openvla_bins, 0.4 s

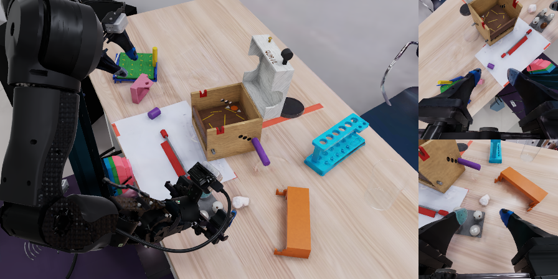R 24 127 854, 63 -4 78, 67 53 -52, 65. L -186 -172 994, 69 60 41, -30 75 -59, 52. Camera 771, 0 -69 -73

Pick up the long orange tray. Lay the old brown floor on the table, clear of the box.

154 126 121 93 105 115 194 138 157 130 141 134 168 113
